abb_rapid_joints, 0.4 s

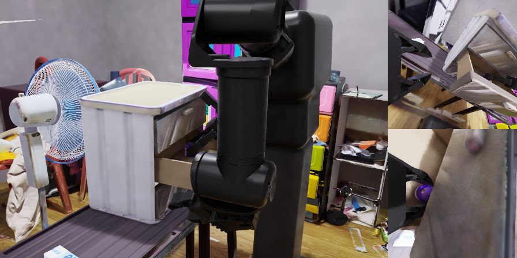R joints -18 -19 68 -130 -68 45 -78, 281 102 146, 67 33 -67, 45 -89 1, 52. L joints 131 67 43 -105 -11 -37 53, 96 431 128, 82 -28 -49, -56 -54 -63, 50. Camera -286 998 540, 50 -82 -29, -85 -52 0
T_ROB_R: MoveAbsJ [-17.6,-19.2,68.4,-129.8,-67.7,44.6,-77.8], vmax, fine, tool0;
T_ROB_R: g_MoveTo 51.7;
T_ROB_L: MoveAbsJ [131.3,66.9,43.0,-105.4,-10.8,-37.1,53.2], vmax, fine, tool0;
T_ROB_L: g_MoveTo 49.6;

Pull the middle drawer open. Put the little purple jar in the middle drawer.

T_ROB_R: MoveAbsJ [-16.3,-19.1,67.2,-129.8,-66.9,45.3,-76.7], vmax, fine, tool0;
T_ROB_R: g_MoveTo 63.1;
T_ROB_L: MoveAbsJ [136.9,68.4,53.6,-102.4,28.6,-43.2,26.5], vmax, fine, tool0;
T_ROB_L: g_MoveTo 64.1;
